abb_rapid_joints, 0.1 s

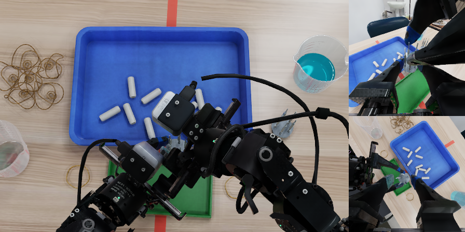R joints 18 36 -42 110 38 13 -57, 262 -24 171, 32 52 -79, 86 -52 1, 39. L joints 8 -21 43 92 -10 6 -1, 258 -27 137, 75 -58 -32, -61 -79 0, 29. Camera 53 -39 900, 32 2 -95, 7 -100 0
T_ROB_R: MoveAbsJ [17.5,36.0,-42.4,110.1,38.1,12.7,-57.4], vmax, fine, tool0;
T_ROB_R: g_MoveTo 39.5;
T_ROB_L: MoveAbsJ [8.1,-21.5,43.3,92.3,-10.2,6.3,-0.5], vmax, fine, tool0;
T_ROB_L: g_MoveTo 29.1;

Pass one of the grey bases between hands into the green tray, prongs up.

T_ROB_R: MoveAbsJ [17.1,38.3,-41.1,113.4,40.4,12.1,-58.9], vmax, fine, tool0;
T_ROB_R: g_MoveTo 39.6;
T_ROB_L: MoveAbsJ [8.1,-21.5,43.3,92.3,-10.2,6.2,-0.5], vmax, fine, tool0;
T_ROB_L: g_MoveTo 23.8;
